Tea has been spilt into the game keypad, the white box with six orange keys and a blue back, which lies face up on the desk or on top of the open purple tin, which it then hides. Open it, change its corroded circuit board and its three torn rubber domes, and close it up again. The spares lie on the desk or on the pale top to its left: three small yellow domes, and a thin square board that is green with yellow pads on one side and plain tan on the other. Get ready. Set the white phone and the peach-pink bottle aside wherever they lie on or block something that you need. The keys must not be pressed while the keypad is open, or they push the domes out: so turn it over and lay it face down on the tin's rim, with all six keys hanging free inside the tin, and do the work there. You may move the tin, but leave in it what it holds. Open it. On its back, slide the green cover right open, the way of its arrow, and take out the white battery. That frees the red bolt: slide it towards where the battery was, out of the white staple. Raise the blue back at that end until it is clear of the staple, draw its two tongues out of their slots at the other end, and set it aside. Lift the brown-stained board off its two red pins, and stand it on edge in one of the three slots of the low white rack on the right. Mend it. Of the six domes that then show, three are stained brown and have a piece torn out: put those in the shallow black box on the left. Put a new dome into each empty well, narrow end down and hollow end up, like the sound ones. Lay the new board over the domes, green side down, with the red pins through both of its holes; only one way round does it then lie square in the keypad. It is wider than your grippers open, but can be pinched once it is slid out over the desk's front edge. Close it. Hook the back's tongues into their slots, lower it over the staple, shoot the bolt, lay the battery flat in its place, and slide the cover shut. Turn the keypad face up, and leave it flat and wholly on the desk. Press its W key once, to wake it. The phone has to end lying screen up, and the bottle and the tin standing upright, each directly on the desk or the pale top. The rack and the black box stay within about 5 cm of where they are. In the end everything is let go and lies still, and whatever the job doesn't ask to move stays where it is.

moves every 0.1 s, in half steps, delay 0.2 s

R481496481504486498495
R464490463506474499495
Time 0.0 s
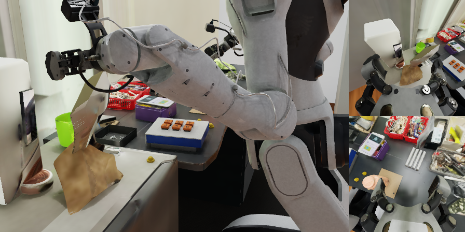C520 R534590666421562500501502600121e631570608 L444548464433524570572500569120e549573444

R450496454508470498500
R446506454508470498500e500476550
R444510455508470498500e499470557
R448518455509468495500
R446516454508466498500
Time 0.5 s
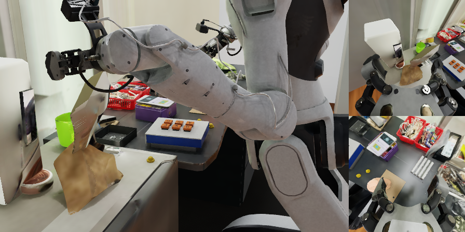C520 R523589657424563486478495598117e629567616 L444548464433524570572500569120e549573444

R444514455509466500500
R443514458512466501500e472468561
R442512456512466501500e468460567
R453518459513464495500
R450516459512462498500
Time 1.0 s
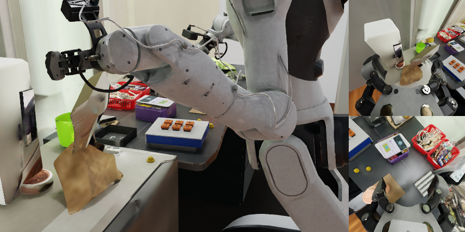C520 R508594644432567468447486584117e621560631 L444548464433524570572500569120e549573444

R451514463513462500500e450424579
R460516467514462497500e442418574
R464516472516464496500
R461512474517464498500
R461510474515462499500e421432538
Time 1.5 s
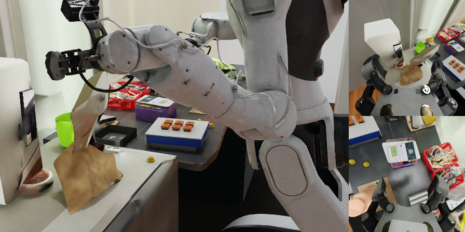C520 R498598634445571456424480562117e609547646 L444548464433524570572500569120e549573444

R463508477516462500500
R464506481518464499500
R465504478517464498500
R466506480518464499500
R469508480516464500500
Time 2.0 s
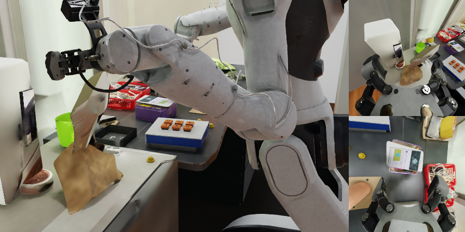C520 R490602626463578450408475530117e589533653 L444548464433524570572500569120e549573444

R472506479515464499500
R473508480517464498500e422464483
R474508482515464499500
R478508485515464499500
R481508485517464498500
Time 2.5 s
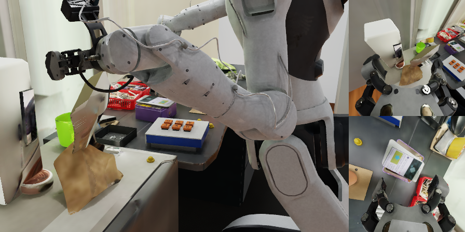C520 R483605619483586452404475490117e567524650 L444548464433524570572500569120e549573444

R483508482517464498500
R487508484515464499500e437462464
R489510488515464499500e440462460
R494508497520464498500
R499510494517464498500
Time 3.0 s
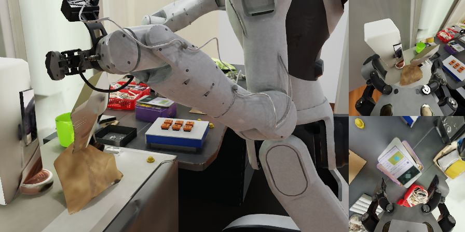C520 R479608615499592461413480455117e552518641 L444548464433524570572500569120e549573444

R502510495516464496500
R504510498517466498500
R504508500515466499500
R506508499514468497500
R504506498511480499500
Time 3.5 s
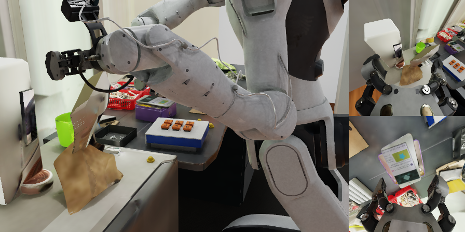C520 R480610614510596475430489430117e543514634 L444548464433524570572500569120e549573444

R503506501511478499500
R504510503512470498500e478490471
R501506497510478497500
R499502503506492499500
hold
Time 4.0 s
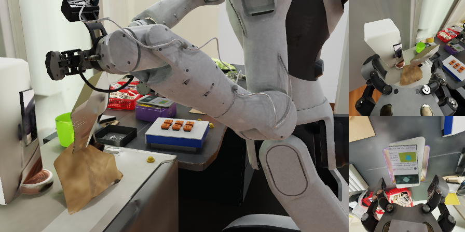C520 R481613614517598489450499414117e538512628 L444548464433524570572500569120e549573444

hold
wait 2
R504512498
R507522496
R512526493
R511522494499498498500
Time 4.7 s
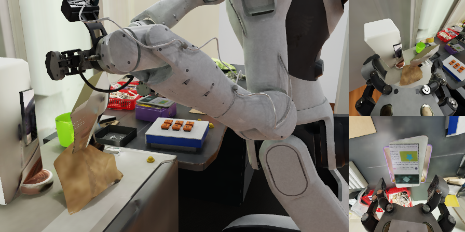C520 R481614614516598491450500413117e538512627 L444548464433524570572500569120e549573444

R507518496
R504516498
R502514499
R502514499
R500512500
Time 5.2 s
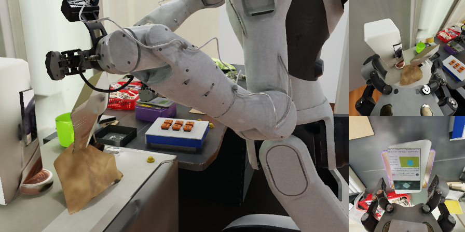C520 R483619614517598490451500413117e537515627 L444548464433524570572500569120e549573444

R500510500
R500508500
R502506499500500500460
R502504499500500500460
R502502499499500498460
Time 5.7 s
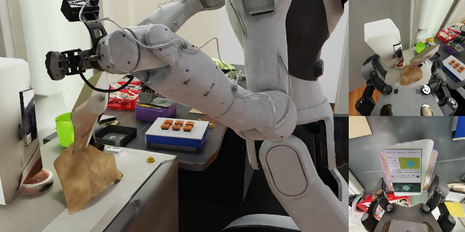C520 R483621614517598490451500413110e537516626 L444548464433524570572500569120e549573444

R502502499499500498460
R502504499500500500460
R502504499500500500460
hold
hold
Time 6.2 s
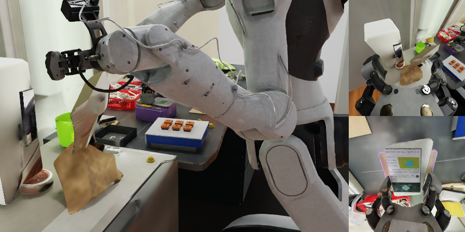C520 R482621614517598490451500413090e537516626 L444548464433524570572500569120e549573444

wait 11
R502494499
R504486498
R520470516498498501490
R532454535496498505490
R530466556497498506490
R524484565498496505490
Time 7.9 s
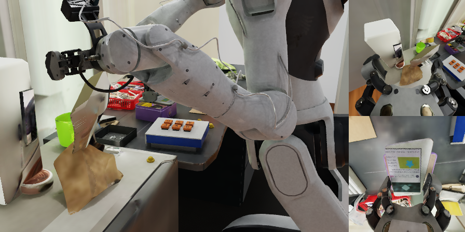C520 R487616617517598489452498412090e540513630 L444548464433524570572500569120e549573444

R522494566499496503490
R513502566499496503490
R506510570501496502490
R506514570501496502490
R504524566502494499490
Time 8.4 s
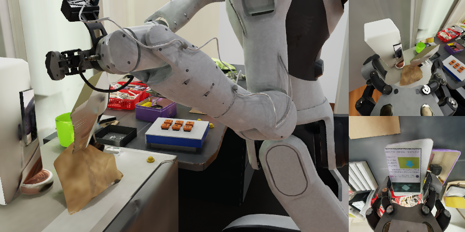C520 R491616633514598489457496410090e547511637 L444548464433524570572500569120e549573444

R499532566504492498490
R497534558504492498490
R499518532
R498522522501496497490
R495530516503494496490
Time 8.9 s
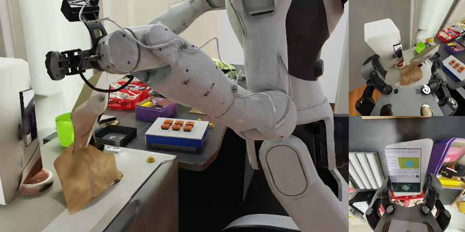C520 R492623648516598491462498407090e545519635 L444548464433524570572500569120e549573444

R498534517504494495490
R499524512501494497490
R498518508
R497516504
R497514499
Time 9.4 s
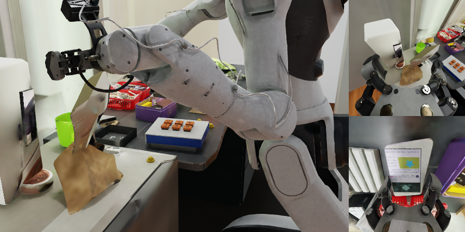C520 R492630651519598493467499406090e542527631 L444548464433524570572500569120e549573444

R497510499
R497508499
R496508497
R496506497
R497504499
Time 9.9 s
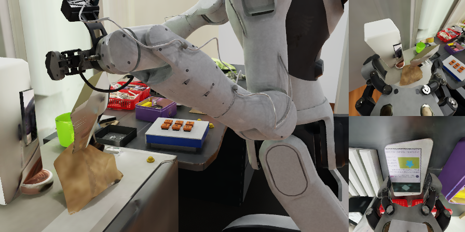C520 R492634651519598494467500405090e542531628 L444548464433524570572500569120e549573444

R497502499
R496500497500502500521
R495498498500500500521
R496498500500500500517
hold
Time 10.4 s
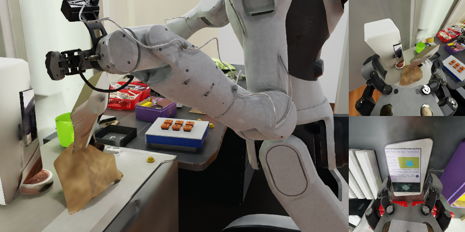C520 R492635651519598494467500406100e541533627 L444548464433524570572500569120e549573444

hold
hold
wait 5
R500488500
R500476500
R494434494504504507460
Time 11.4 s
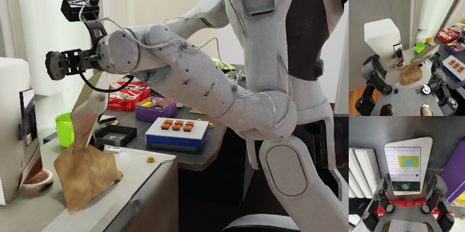C520 R492634650519598493467500406110e542529628 L444548464433524570572500569120e549573444

R492402486506508511460
R492388464503508514460
R493396445504508516460
R497424431504506512460
R497444431503506510472
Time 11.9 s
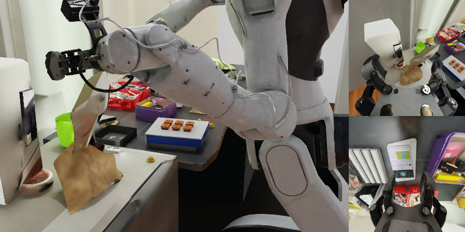C520 R491614644510599497459501409051e548511638 L444548464433524570572500569120e549573444

R501480438502504508488
R500502450502504508500
R503512460501504506500
R505520475
R503524489501502502500
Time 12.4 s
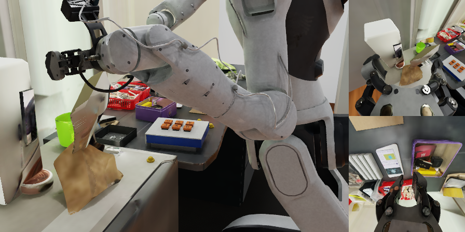C520 R490608631502600499455500411024e553502642 L444548464433524570572500569120e549573444

R504522495
R503518494501502502500
R502516495e505514504
R504514495
R503514496501502502500
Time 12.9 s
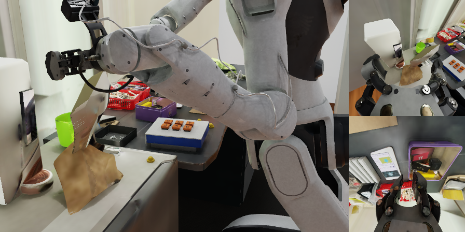C520 R490613628500600500453500412024e553505642 L444548464433524570572500569120e549573444

R502512499
R503510496
R502506499
hold
hold
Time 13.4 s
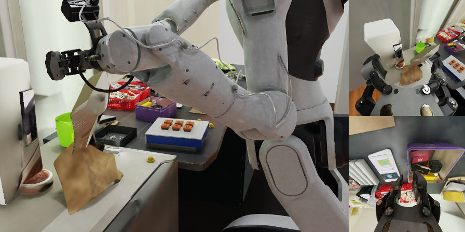C520 R490615627499600500453500412024e553507642 L444548464433524570572500569120e549573444

hold
R500512500
R500522500
R502522499
R502512499
R499510498
R499512498
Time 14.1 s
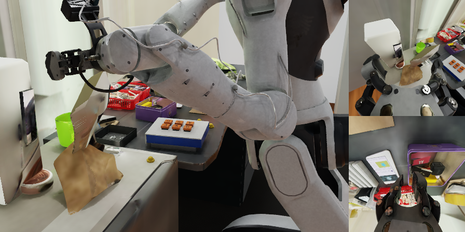C520 R490619628499600501453500412024e552509642 L444548464433524570572500569120e549573444

R500514500
R500512500
R500508500
R502508499
R500508500
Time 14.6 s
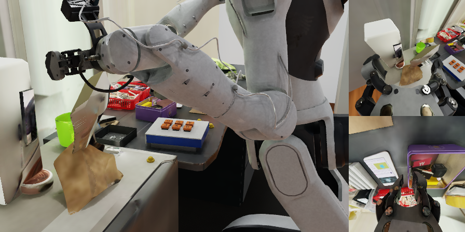C520 R490622627499600500453500412024e551511641 L444548464433524570572500569120e549573444

R500504500500498500477
R500500500500498500477
R500500500500498500490
hold
hold
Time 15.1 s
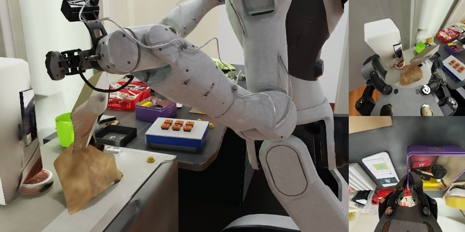C520 R490623627499600500453500412002e551512641 L444548464433524570572500569120e549573444

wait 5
R501500497500504500499
R501498493500506500499
R499498482500512500499
R498498476498518501499
R498500471498520501499
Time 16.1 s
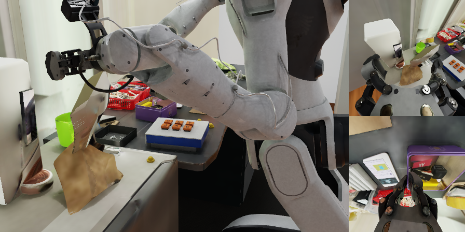C520 R490623626500600501449501414002e551512641 L444548464433524570572500569120e549573444

R499500473500520500499
R499498473498520501499
R501498472498520501499
R501500472500520500499e492496493
R500500470500520500499e487492489
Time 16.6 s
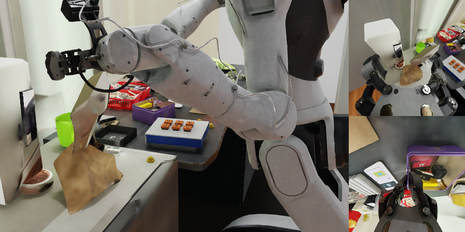C520 R490623621499600501436500423002e551515641 L444548464433524570572500569120e549573444

R501498477500518500499
R501498477500518500499
R499500473500520500499
R500500470498520501499e489498492
R502500474498518501499e487488489
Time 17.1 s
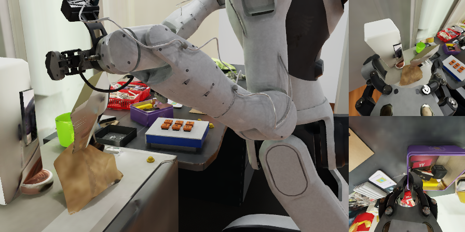C520 R490623613499600501421500438002e550516640 L444548464433524570572500569120e549573444

R502498483502512499499
R501498486502510499499
R501500488
R501500488497506499499e484478488
R501500488499508498499e480470484
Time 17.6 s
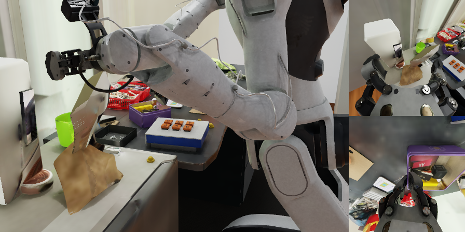C520 R490623609499600501415500448002e548516639 L444548464433524570572500569120e549573444

R503498494504508498499
R502500492502510499499
R501500493
R500500496e492486493
Re492484493
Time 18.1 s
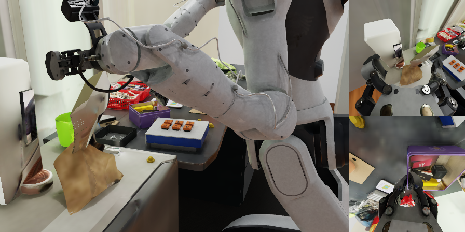C520 R490623607500600501411500454002e546513637 L444548464433524570572500569120e549573444

hold
hold
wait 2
R501498502500500500521
R501500502500500500521
R500500500500500500515
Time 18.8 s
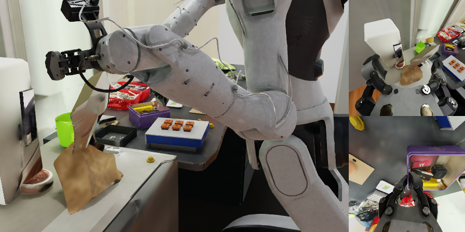C520 R490623606500600501411500454007e545512636 L444548464433524570572500569120e549573444

hold
hold
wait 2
R500478500
R500456500
R502454478501514502500
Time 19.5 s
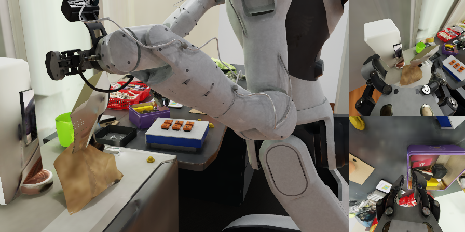C520 R491621606500600501411500454022e545510635 L444548464433524570572500569120e549573444

R508464455501528502500e488456482
R515478435498528501540e477456469
R514482442503526501540
R518488436502526499540
R517490434500524500528
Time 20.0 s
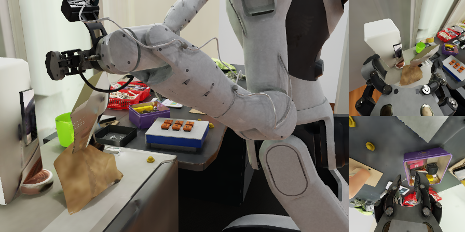C520 R492614596499600501404499473045e543503633 L444548464433524570572500569120e549573444

R516490432500524500516
R516492432500524500506
R517494430500524500500
R518496431500524500500
R513498457498552501500e495528498
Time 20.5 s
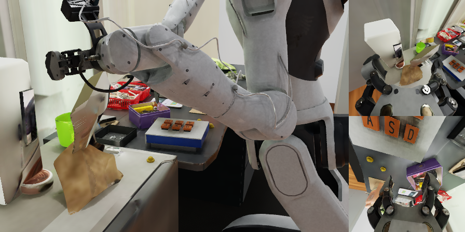C520 R497611578500600502400500501082e538502627 L444548464433524570572500569120e549573444

R505500484497582499500e508540519
R505502497496592497500
R501500497499592498500
R501500497500592500500
R500500496498592501500e517552523
